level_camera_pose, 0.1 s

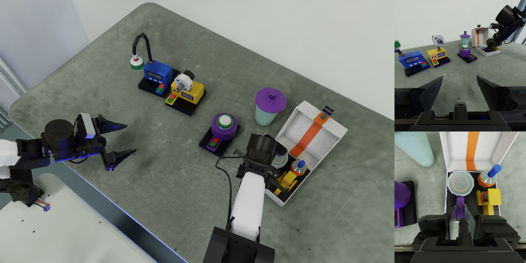R 195 773 315, 35 86 37, 71 1 -70, 18. L -197 711 386, 85 35 39, 41 0 -91, 83. Camera 821, 0 87 50, 100 0 0
R549693329535586537571501430018 L451678346585535539541500409083

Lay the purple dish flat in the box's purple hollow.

R549693329535586537571501430006 L451678346585535539541500409084
